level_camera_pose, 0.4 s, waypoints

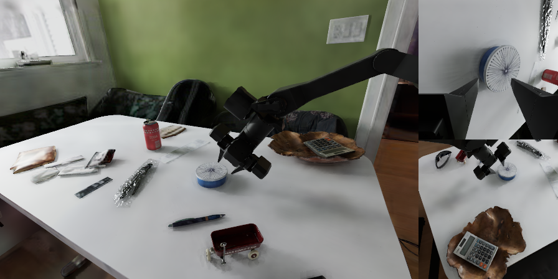R 37 311 522, -50 82 28, -72 -57 40, 48. Camera 378, -2 40 92, 100 5 0
R509578381450582528428443540048

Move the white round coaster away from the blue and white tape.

R505587383454585525426447541050
